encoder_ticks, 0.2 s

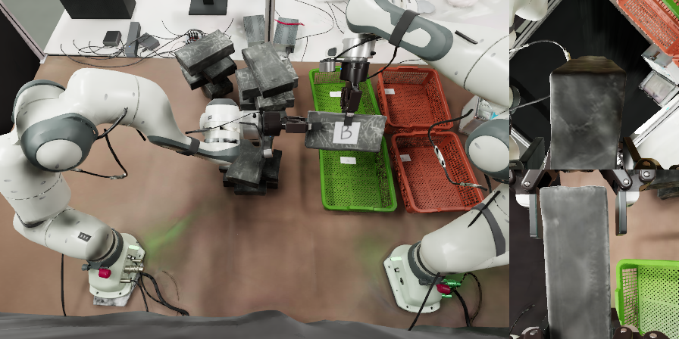R joints 12 14 17 -90 19 66 -56, 353 -232 382, -69 3 -72, 72 -4 -70, 50. L joints -18 19 -39 -117 -131 131 -69, 345 -150 372, 0 -100 5, 71 -3 -70, 74. Camera -171 12 1095, 44 3 -90, 4 -100 -1
2184,2206,2242,1025,2269,2797,1411,50,1843,2266,1603,716,558,3533,1261,74

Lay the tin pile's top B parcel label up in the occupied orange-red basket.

2183,2204,2241,1026,2269,2795,1410,10,1879,2213,1605,650,567,3488,1241,80
